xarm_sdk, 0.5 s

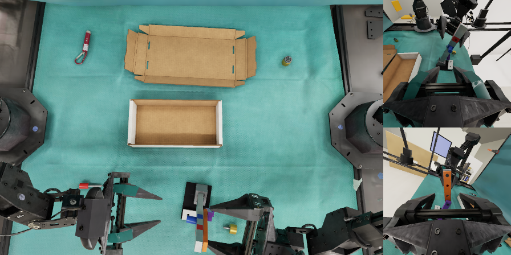R -224 -46 133, 16 99 -2, 90 -13 41, 74. L -194 74 118, -5 -92 -39, -100 4 3, 40. Camera -130 9 684, 20 -2 -98, 1 -100 2
right.set_servo_cartesian([-224.2, -46.2, 133.0, 93.2, -65.6, 168.1])
right.set_gripper_position(842)
left.set_servo_cartesian([-193.7, 74.0, 118.3, 174.9, -67.1, -87.6])
left.set_gripper_position(452)

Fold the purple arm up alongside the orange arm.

right.set_servo_cartesian([-185.1, -76.5, 98.8, 124.5, -76.7, 136.7])
right.set_gripper_position(849)
left.set_servo_cartesian([-162.5, 208.2, 92.0, 163.3, -59.0, -69.6])
left.set_gripper_position(450)
